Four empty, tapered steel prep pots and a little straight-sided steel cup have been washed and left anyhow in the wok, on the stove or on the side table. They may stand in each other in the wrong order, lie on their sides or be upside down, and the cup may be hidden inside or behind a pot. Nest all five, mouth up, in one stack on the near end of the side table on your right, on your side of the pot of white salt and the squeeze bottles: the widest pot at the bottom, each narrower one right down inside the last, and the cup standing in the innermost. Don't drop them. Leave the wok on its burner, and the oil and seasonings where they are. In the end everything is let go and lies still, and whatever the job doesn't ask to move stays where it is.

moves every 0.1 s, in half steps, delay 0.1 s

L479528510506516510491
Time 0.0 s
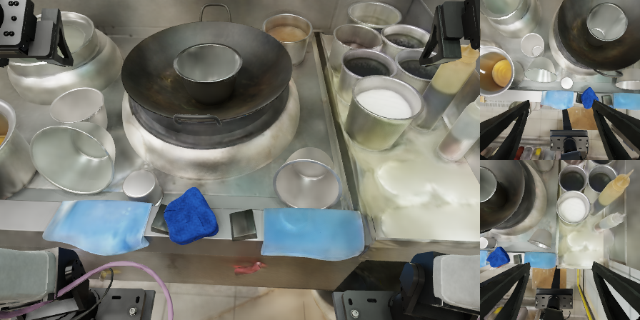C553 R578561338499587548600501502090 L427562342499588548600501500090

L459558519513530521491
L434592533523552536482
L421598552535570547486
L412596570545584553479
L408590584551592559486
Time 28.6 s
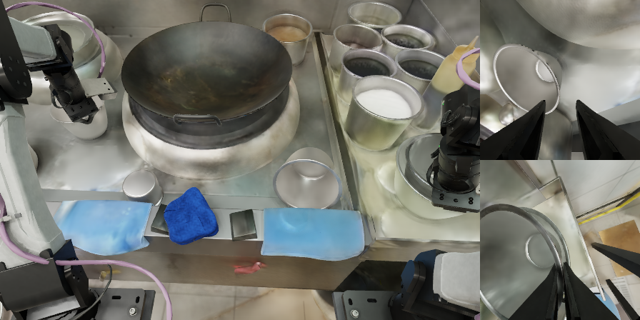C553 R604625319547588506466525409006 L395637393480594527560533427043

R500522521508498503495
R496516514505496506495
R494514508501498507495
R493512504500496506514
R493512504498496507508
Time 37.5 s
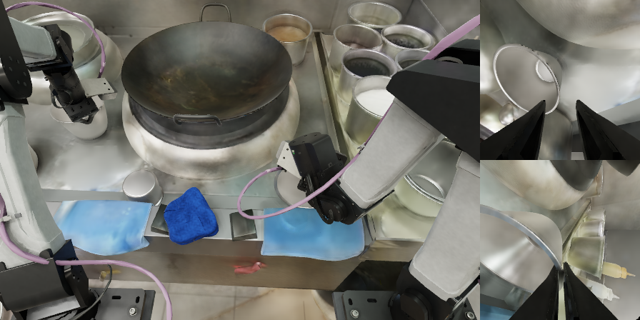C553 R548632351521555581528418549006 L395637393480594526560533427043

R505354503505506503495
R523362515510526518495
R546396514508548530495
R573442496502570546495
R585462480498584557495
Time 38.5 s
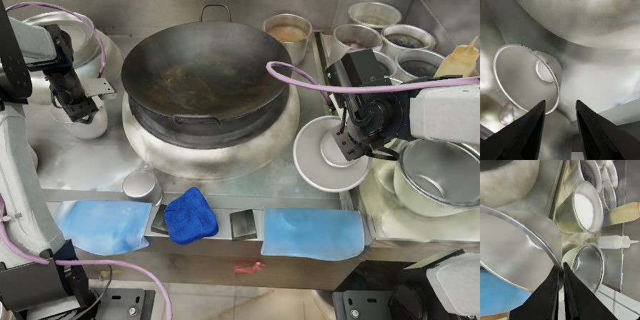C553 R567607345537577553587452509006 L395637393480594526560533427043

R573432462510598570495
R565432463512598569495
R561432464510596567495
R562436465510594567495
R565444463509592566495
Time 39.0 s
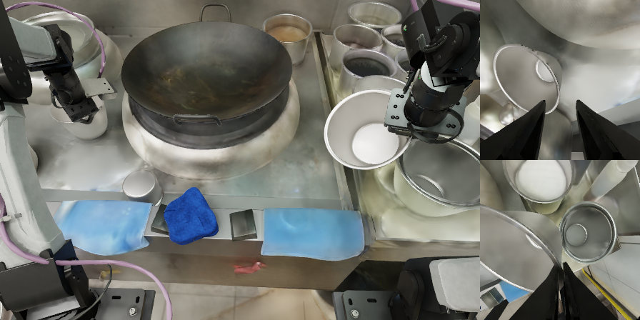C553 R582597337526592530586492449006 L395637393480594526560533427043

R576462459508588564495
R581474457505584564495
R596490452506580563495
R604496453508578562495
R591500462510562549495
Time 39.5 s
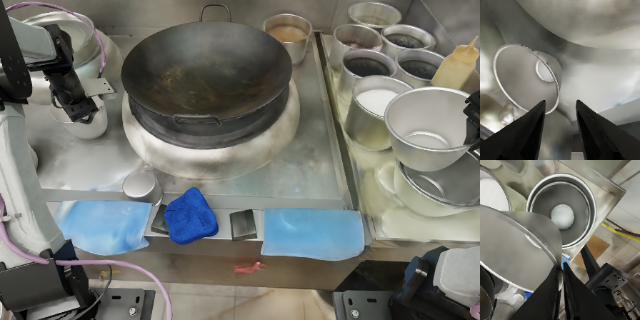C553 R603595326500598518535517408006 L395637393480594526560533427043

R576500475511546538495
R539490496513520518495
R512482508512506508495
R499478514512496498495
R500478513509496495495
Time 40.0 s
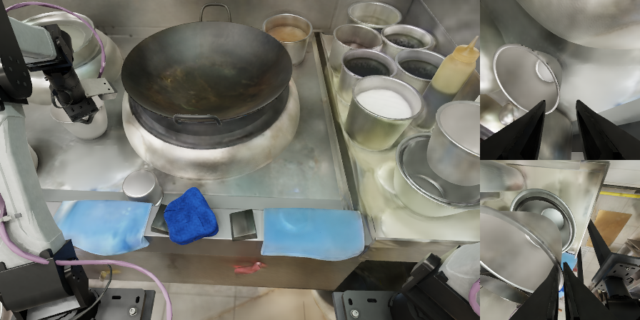C553 R612597321486597520509522403006 L395637393480594526560533427043

R505480512509496492495
R508480512509496492495
R506482510508496491495
R505484509506496492495
R504488505505496493495
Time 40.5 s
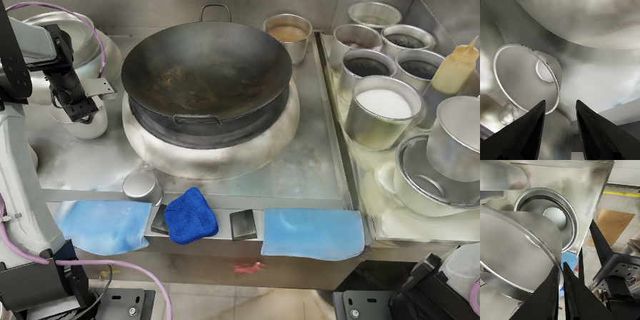C553 R612596322486597522510524403006 L395637393480594526560533427043

R505492503503498495495
R504496502
R504498502
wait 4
R500530500 L495520510500500500495
R500558500 L490538519500500500495
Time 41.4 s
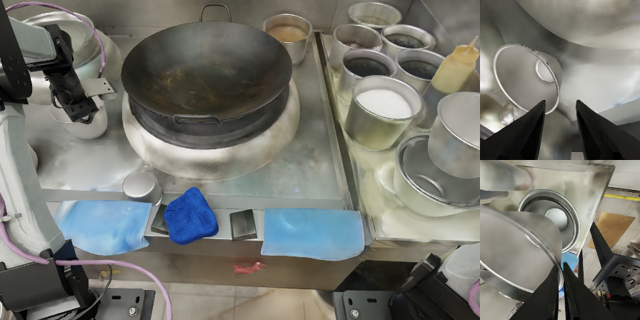C553 R613595323488596524512525404006 L395638393480594526560533427042

R499600498 L488550523
R495628497 L488552523
R499638498 L490534519
R504642505 L488516520505502503500
R511614509 L490502519507502502500
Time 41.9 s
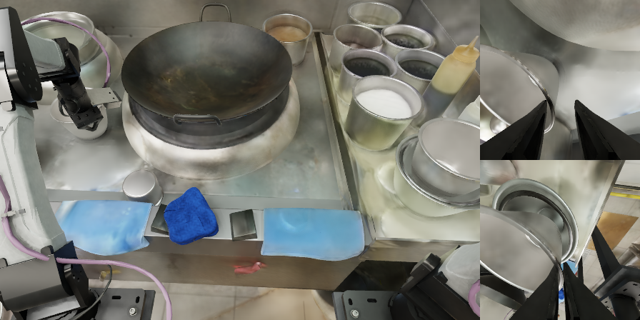C553 R611616321487596523511524404006 L395647395481595524560531426039

R511584509 L490496516507500502500
R511550509 L492498512
R505538503 L492500509
R496534495 L492500509
R494532492495502504495 L492500506
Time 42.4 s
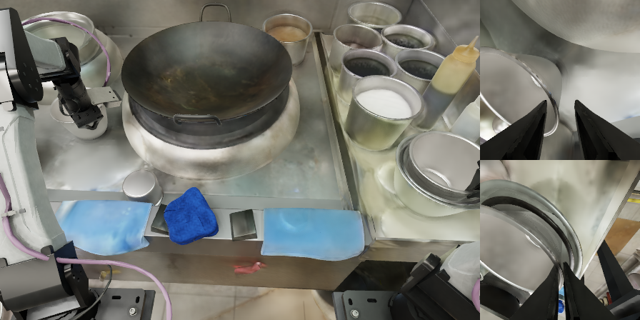C553 R613624323490596525513526404006 L394647396480594526560533427039

R494528492495502504514 L495500504501500502461
R494526492495502504508 L498500501500500500461
R492526491495502504506 L500502500500502500485
R487528488492502506500 L498498501501500502495
R488526489494502508500 L500496503501500502495
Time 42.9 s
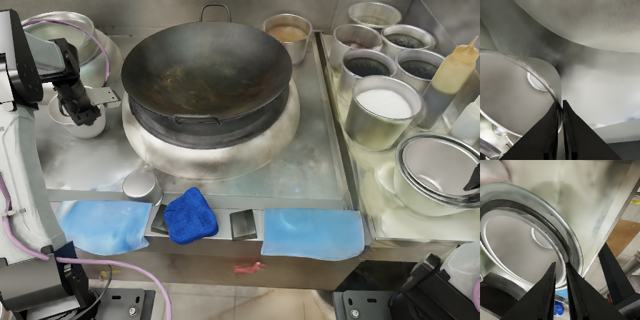C553 R614625324490596526513527405014 L394647397480594526560533427006

R489520491495502507500 L500496503501500502495
R491518489494502505500 L500496503
R491518489494502505500 L501496502
R491518489494502505500 L500496503
R491518489494502505500 L501496502
R490518488494502505500 L501496502
R491518489494502505500 L500496503
R491518489494502505500 L498496501
R491518489494502505500
R491518489494502505500
R491516489494502505500
R490518488494502505500
R491516489494502505500
R490518488494502505500
R491518489494502505500
R493490482494502505500 L502468499
R496464474494502505500 L502438496
R475436471495490504500 L509426471500504500495
R454410471497478503500 L515416447502506499495
R405406478500456500509 L527410411503512500495
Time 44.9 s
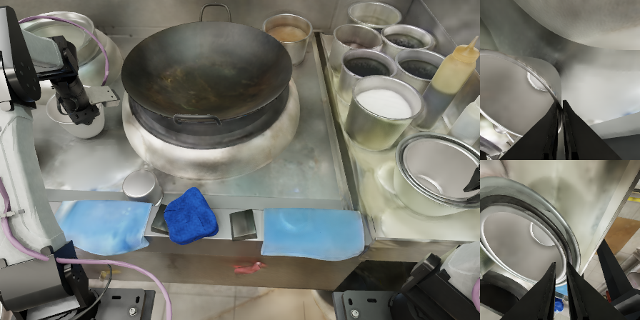C553 R612620322488596525515527405014 L395642392480595525559532426006

R365416487500438500509 L534416392503514500495
R332432488498426501512 L537422377503516500495
R323444480495426504507 L537424377506518500495
R326452472495428504511 L539426377508520501495
R332452473495430504508 L541428376509522498495
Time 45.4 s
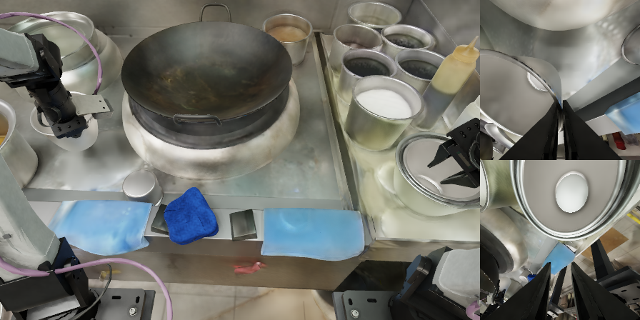C553 R583606324481595522558530424032 L403628364481595524552531420006

R338452473496430501511 L546432379507524496495
R343450476494434500507 L551436378505526496495
R351440485499438498505 L565444376499532496495
R357436493503440497500 L577452374495538494495
R359440495502442496500 L593458381492548494495
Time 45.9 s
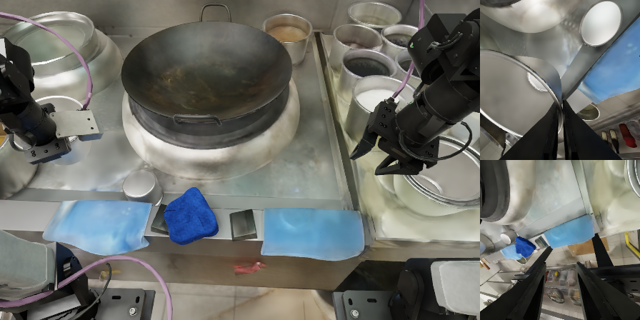C553 R547597322470595510589532467044 L411614340482593533539538416006

R361446495500442494500 L605462386488554492495
R390454497501452492500 L624466399485566492495
R419462498502464493500 L635472403482574492495
R466474495501482492500 L647476411481582493495
R498484494501494492500 L653478414476586494495
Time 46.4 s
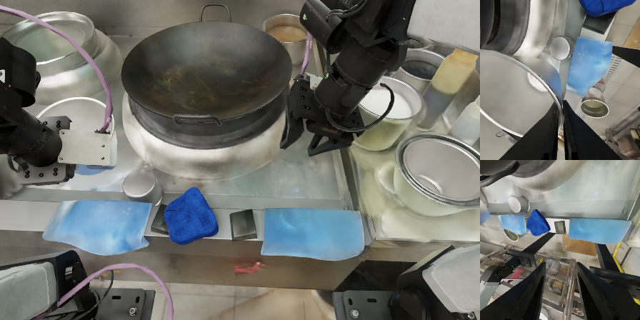C553 R522590323468595500595532500044 L433604324495592538500538408006

R513488494501500492500 L656476424478588495495
R515488495502502493500 L654466434480588498495
R512488495 L650462451485586497495
R510488497 L648466461486580499495
R509488498 L642484481487572500495
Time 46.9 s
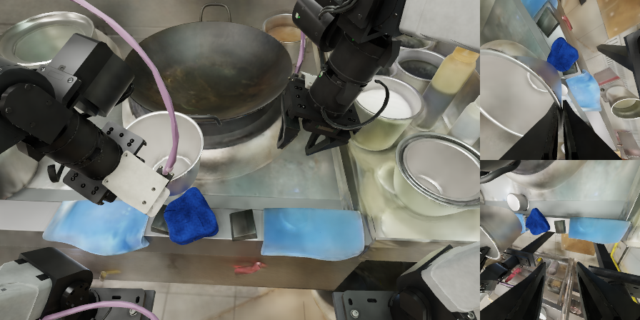C553 R523590322471596499596529500044 L465598313516595526441530425006

R507488499 L645498497487570500495
R504492499 L622508514492558497495
R503494497 L607506524496546493495
R502496499 L570498517499530490495
L544490505498518491495
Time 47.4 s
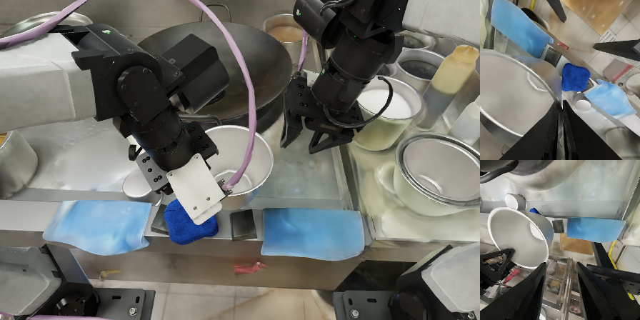C553 R524589322472596500596528500044 L486602316518597514417523449006

L524486498498510491495
L518488493496508493495
L516490491495506494495
L516490491494506492495
L515490493495504494495
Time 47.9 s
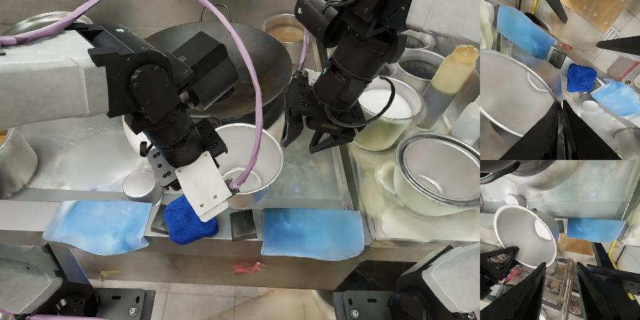C553 R524588322472596501596528500044 L488601316521597515416525452006

L509496492495502497495
L502500493
L498504494
L496502495
L496500498
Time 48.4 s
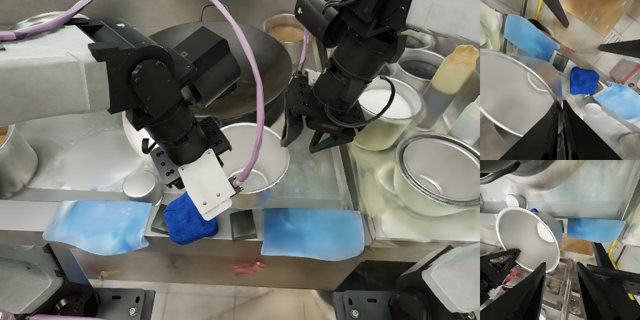C553 R524588322472596501596528500044 L490601316523597512416526453006

hold
hold
hold
hold
R490524498500500497495
R480544498500498494495
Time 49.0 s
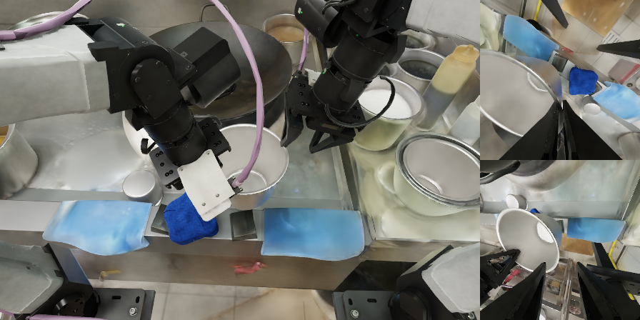C553 R524589322472596501596528500042 L489601315522597512416525453006

R473560499500498494500
R471560506503500495500
R478550511
R483536514
R489522512
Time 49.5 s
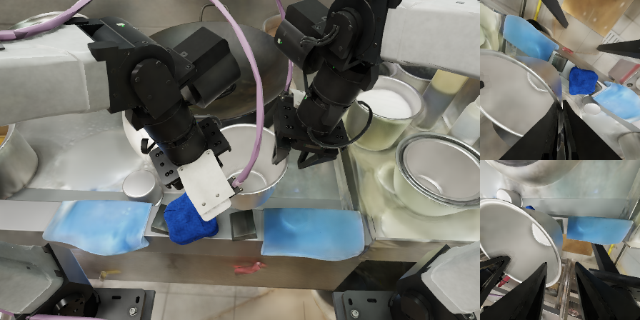C553 R520598320475597501597525501040 L489601315523597512416525453006

R492514509
R495514504499500498461
R497514503499500498461
R497514503497500497484
R497512500499498498495
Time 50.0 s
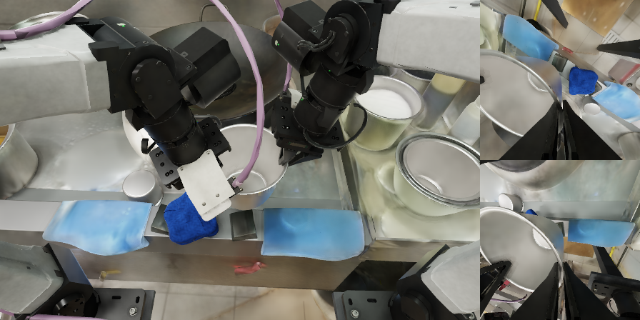C553 R519598322474597502597526499006 L489601315522597512416525452006

R498508501499498498495
R500506500499498498495 L503498500
R502504499 L506498500
R502504499 L506498500
L506498500
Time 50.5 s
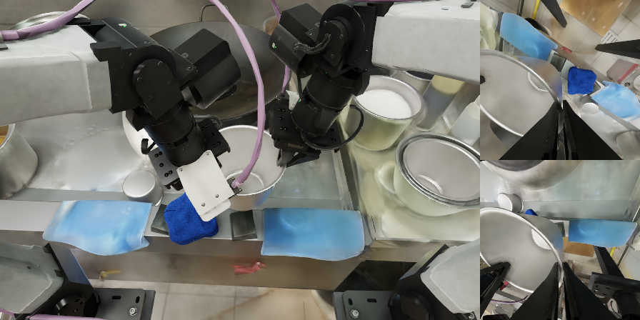C553 R519599322474597501597526499006 L489601315521597512416524452006

L504498502
L504498502
L504498502
L506498500
L506498500
L504498502
L504498502
L504498502
L506498500
L504498502
L504498502500502497519
L504496502500502497519
L497472497502502499517
R493488501502502506495 L477458488498498507500
R527478501502524509495 L455462494495478507515
R565470502502546509495 L434480493491458505514
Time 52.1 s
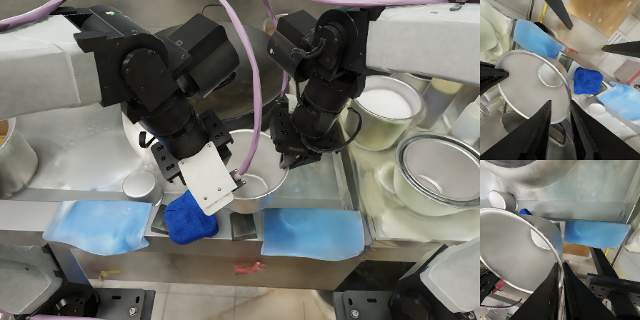C553 R521601322479598501598521502006 L493592317531593517418535455032

R616458503502574509495 L401538492480428507528
R648448507504596507495 L389580493470408505521
R663454503502606506495 L385604495466396503532
R667464499498608504495 L396602505469390498522
R668476496495606504495 L407594511472388492520
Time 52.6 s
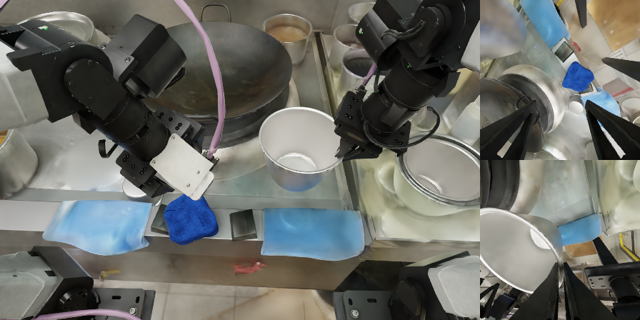C553 R550594324481597516582525449006 L476601319527593523454534418080

R666482497498606504495 L410592514475386490509
R665488499500604503495 L413590519477386488505
R663490500503602503495 L416592522477386488500
R667496505504602502495 L421590528476388487500
R671498512506604500495 L423594529476386487500
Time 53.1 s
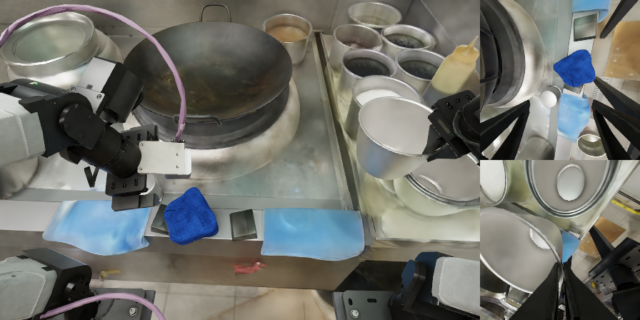C553 R584595322493598520528521406006 L460615326521593531521527406089

R649494523509588498495 L425594532476386487500
R627486528512574492495 L428594535477386485500
R582480528513548491495 L429592540477384485500
R546478524512528492495 L429594543478384487500
R525476520512518492495 L429594540478384487500
